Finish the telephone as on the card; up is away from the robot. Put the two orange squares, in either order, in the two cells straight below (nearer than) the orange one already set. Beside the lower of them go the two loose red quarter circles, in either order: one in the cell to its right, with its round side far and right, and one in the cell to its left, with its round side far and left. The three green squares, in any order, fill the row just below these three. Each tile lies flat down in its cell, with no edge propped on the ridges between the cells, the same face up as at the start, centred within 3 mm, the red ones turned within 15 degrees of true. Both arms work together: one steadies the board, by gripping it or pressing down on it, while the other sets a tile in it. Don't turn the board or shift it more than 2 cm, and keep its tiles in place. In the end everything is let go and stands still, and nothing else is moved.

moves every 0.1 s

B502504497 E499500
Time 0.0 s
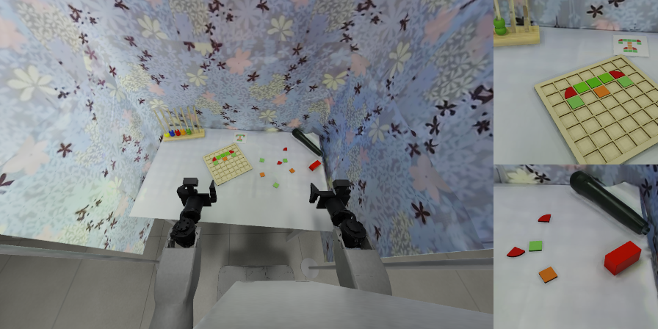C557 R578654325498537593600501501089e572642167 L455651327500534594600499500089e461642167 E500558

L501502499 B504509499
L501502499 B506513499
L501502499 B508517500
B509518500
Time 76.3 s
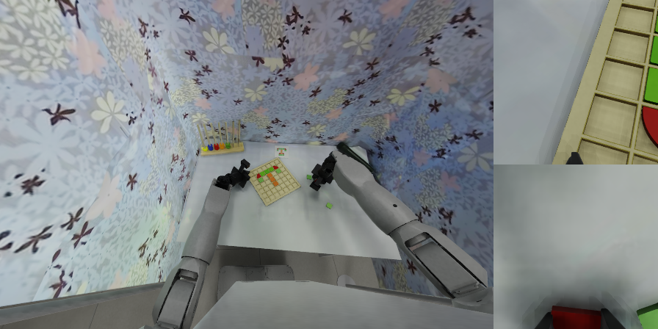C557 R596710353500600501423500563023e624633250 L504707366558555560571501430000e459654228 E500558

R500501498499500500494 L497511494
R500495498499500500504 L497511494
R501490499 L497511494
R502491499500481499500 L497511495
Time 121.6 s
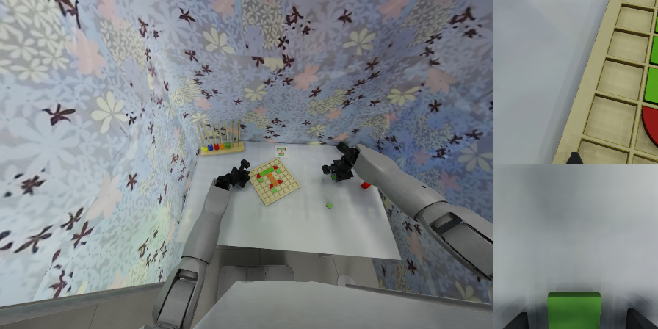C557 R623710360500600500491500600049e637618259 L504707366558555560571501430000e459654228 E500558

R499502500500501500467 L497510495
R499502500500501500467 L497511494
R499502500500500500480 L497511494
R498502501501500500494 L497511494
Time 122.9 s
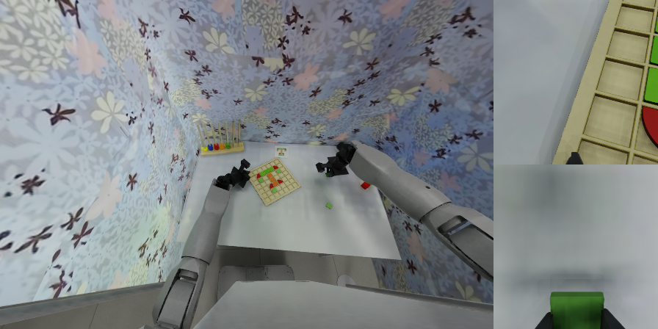C557 R610701359500600502486498599023e639617258 L504707366558555560571501430000e459654228 E500558

R466500487498495500500 L497511494
R463500487498495500500 L497511495
R463499488498495500500 L497511494
R465498489498495500500 L497511494
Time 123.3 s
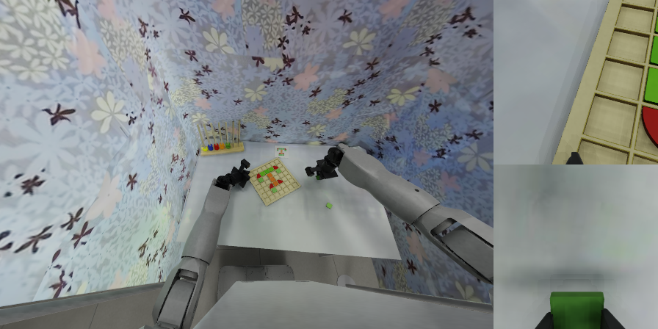C557 R596701355500600502479498598023e637619258 L504707366558555560571501430000e459654228 E500558

R465498489498495500500 L497511494
R465498489498495500500 L497511494
R466498489498495500500 L497511494
R465498490498495500500 L497511494
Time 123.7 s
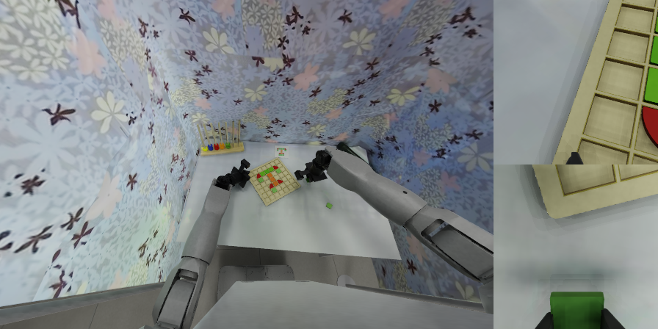C557 R582702352500600501473499596023e633622259 L504707366558555560571501430000e459654228 E500558

R464498490498495499500 L497511495
R465497490499495499500 L497511494
R463496491499494500500 L497511494
R464495492499495500500 L497511494
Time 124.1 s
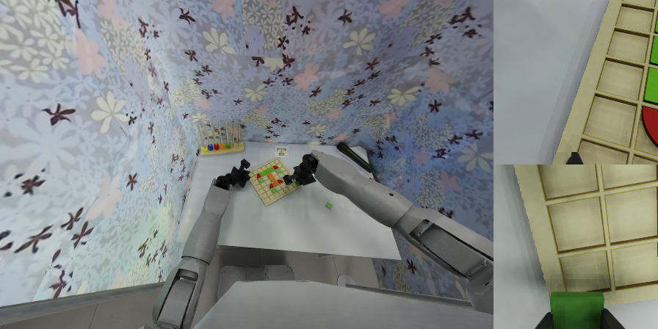C557 R567703348500600501466499594023e628625260 L504707366558555560571501430000e459654228 E500558

R467496492499495500500 L497511494
R468499492498495500500 L497511495
R471501491498495499500 L497511494
R475501493499496499500 L497511494
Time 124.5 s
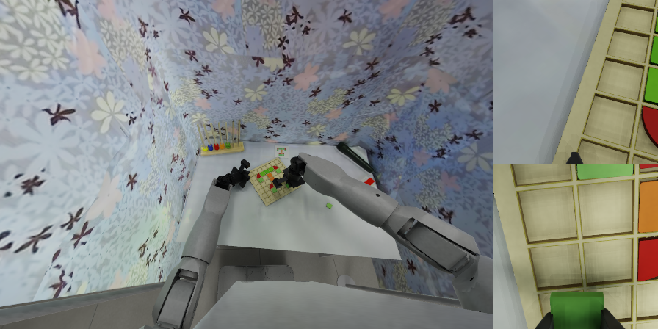C557 R555703345499600501459499591023e623627262 L504707366558555560571501430000e459654228 E500558

R486500495499497499500 L497511494
R491501496498497499500 L497511494
R493501497498497499500 L497511494
R493501498499497499500 L497511494
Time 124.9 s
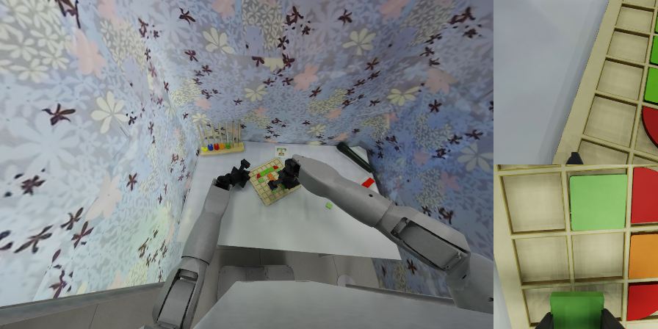C557 R550705344500600501456499590023e620628263 L504707366558555560571501430000e459654228 E500558

R492501497499497499500 L497511494
R494502496498497499500 L497511494
R498500498 L497511494
R500500499 L497511494
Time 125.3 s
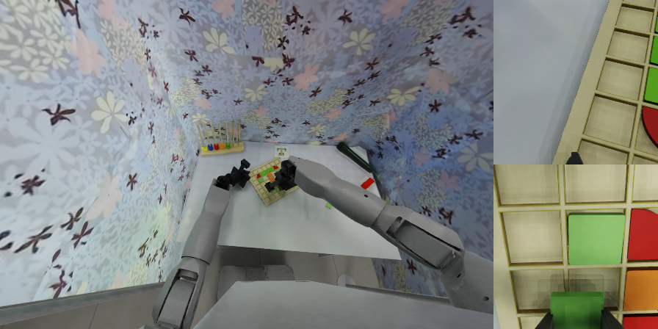C557 R547706343500600500453499588023e618629264 L504707366558555560571501430000e459654228 E500558

R499500498499498499500 L497511494
R497502498 L497511495
R497501497 L497511494
L497511494
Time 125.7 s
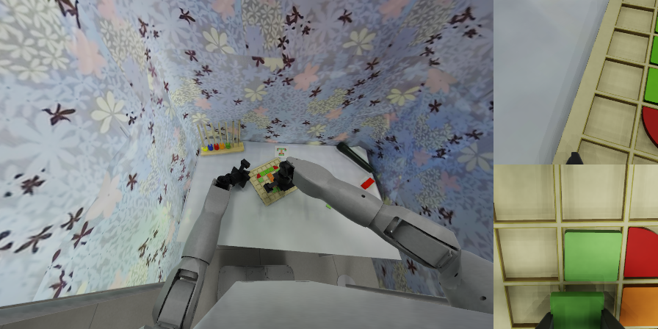C557 R545707343500600501452499587023e617629264 L504707366558555560571501430000e459654228 E500558

R503498499 L497511494
R504498499 L497511494
R504498499 L497511494
R503498499 L497511494
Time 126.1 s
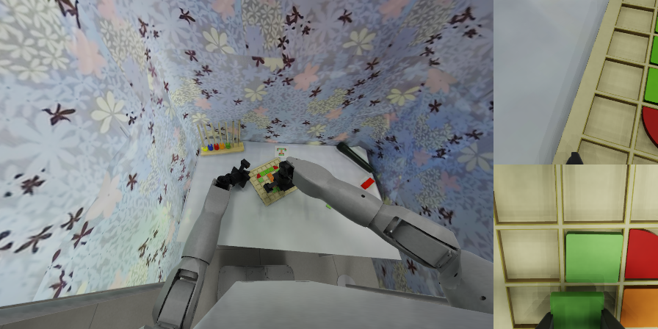C557 R545707342500600500451500587023e617629264 L504707366558555560571501430000e459654228 E500558

R502499500 L497511494
L497511495
L497511494
L497511494
L497511494
L497511494
L497511494
L497511495
R498501502e498500501 L497511494
R495503504e494501504 L497511494
R493503506e492501505 L497511494
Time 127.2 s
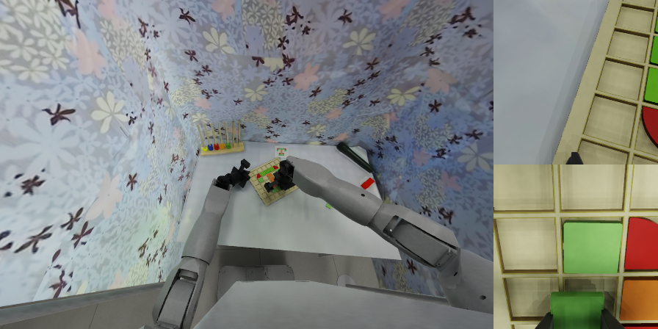C557 R546707344501600500452501588023e616629265 L504707366558555560571501430000e459654228 E500558

R492502503e494501504 L497511494
R494501500 L497511494
R497501499 L497511494
R497501500 L497511494
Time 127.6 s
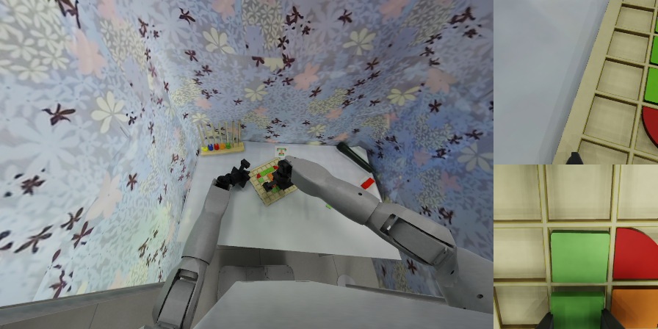C557 R544707344501600500452501587023e615629266 L504707366558555560571501430000e459654228 E500558

R497501500 L497511494
R498500500 L497511495
L497511494
L497511494
L497511494
L497511494
L497511494
L497511494
L497511494
L497511494
R500500500500499500514 L497511494
R500500500500499500511 L497511494
R500500500500500500507 L497511494
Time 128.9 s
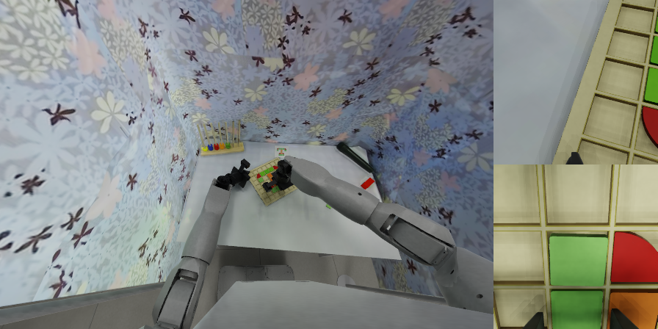C557 R544707344501600500451501587033e615629266 L504707366558555560571501430000e459654228 E500558

L497511494
L497511494
L497511494
R501491499 L497511495
R502481499 L497511494
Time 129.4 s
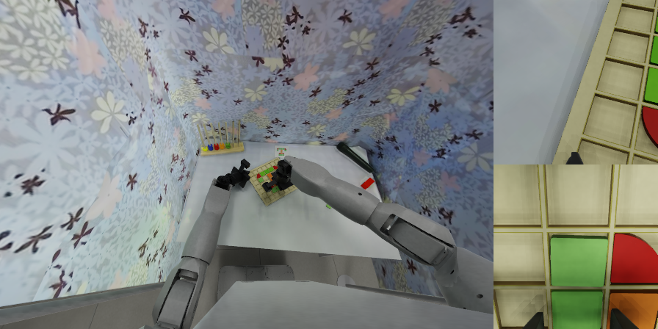C557 R543706343501600499450501587033e616629266 L504707366558555560571501430000e459654228 E500558

R513474495500506500516 L497511494
R526471493501512500516 L497511494
R538482489500516499510 L497511494
R543496484499517499500 L497511494
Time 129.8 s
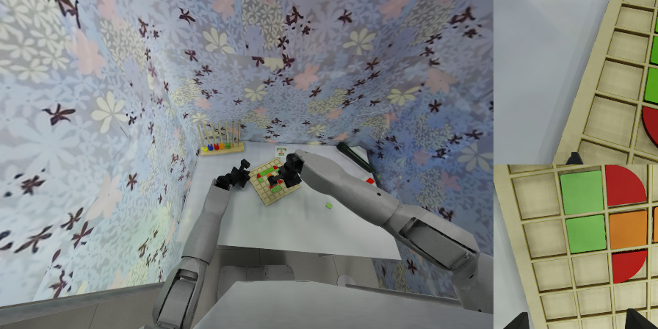C557 R552694343499600502466498594049e624626262 L504707366558555560571501430000e459654228 E500558

R531506482498511499500 L497511494
R529507480498511499500 L497511494
R530502484499514500500 L497511494
R524499489500511501500 L497511494
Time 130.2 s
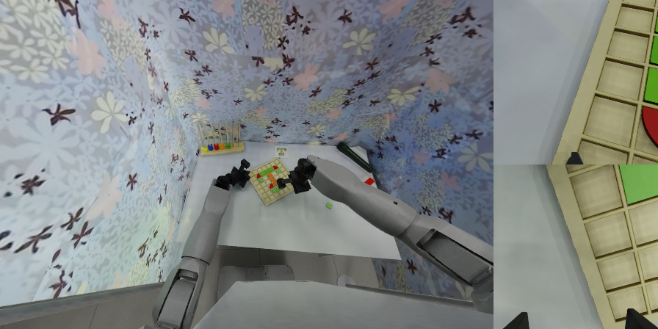C557 R562696337500600500481500598049e631625255 L504707366558555560571501430000e459654228 E500558

R532502487500512499500 L497511495
R534503484499515499500 L497511494
R527503484499511500500 L497511494
R530504485499512499500 L497511495
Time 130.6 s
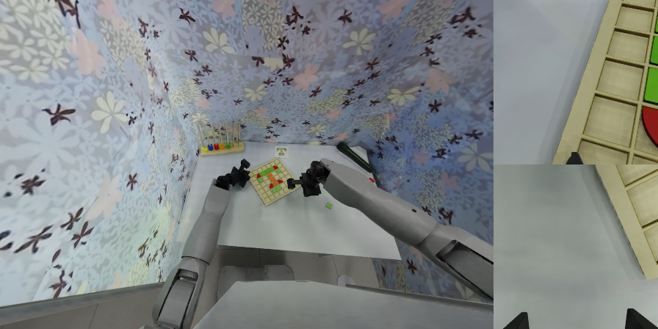C557 R573696333500600500499500600049e638623247 L504707366558555560571501430000e459654228 E500558

R533502485499515499500 L497511494
R526501486499511500500 L497511494
R530503484499511499500 L497511495
R532503483500514500500 L497511495
